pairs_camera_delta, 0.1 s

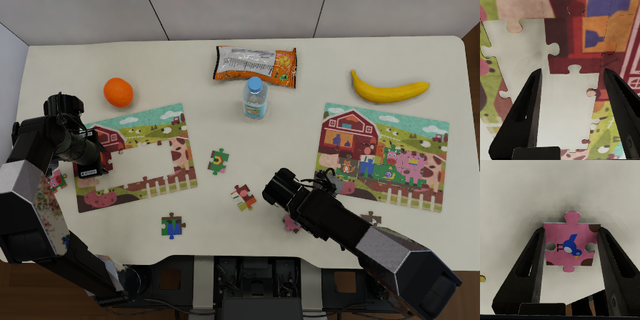R 147 131 816, 5 19 98, 73 67 -17, 44. L -344 2 855, 6 20 98, -19 -96 21, 53. Camera 849, -5 -19 -98

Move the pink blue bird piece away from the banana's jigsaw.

R: position x=-19 y=+0 z=-15 rotation rx=-0.3 ry=-1.7 rz=-7.7 grip=-6 | L: position x=-1 y=-7 z=-34 rotation rx=+0.8 ry=-0.1 rz=+0.1 grip=-1
